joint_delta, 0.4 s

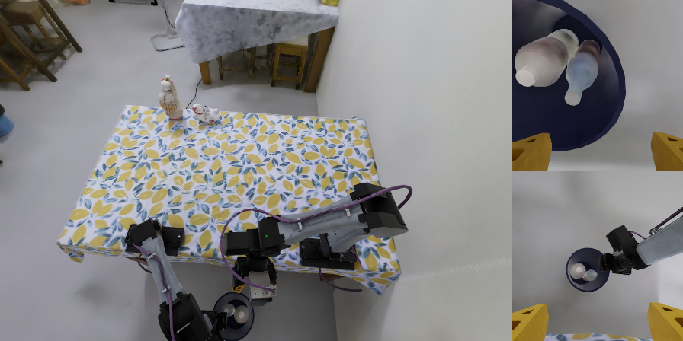R joints 101 83 50 -41 -36 -87, -147 -50 97, -62 10 -78, -14 96 23, 64. L joints -142 181 88 2 -4 36, -252 104 -372, 5 -4 -100, -3 100 -4, 63. Camera -191 -48 842, 51 2 -86, 7 -100 2

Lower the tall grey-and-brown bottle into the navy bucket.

R500500500500500500501 L504512493506553509501
